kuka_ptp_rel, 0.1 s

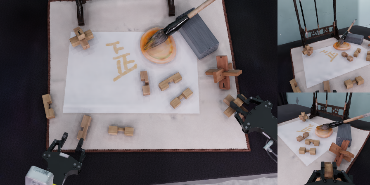R joints 45 76 -107 -101 56 -43 -3, 363 -231 73, 73 64 -25, 66 -75 0, 18. L joints -19 68 96 -124 -33 -20 57, 285 165 70, 89 -30 -36, -35 -93 -9, 32. Camera 143 -5 860, 31 1 -95, -3 -100 -2

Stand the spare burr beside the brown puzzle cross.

R: GRIP(0.0)
L: PTP_REL {A1 1.28, A2 -0.06, A3 0.71, A4 0.54, A5 -0.32, A6 -2.38, A7 -0.02}
L: GRIP(32.4)
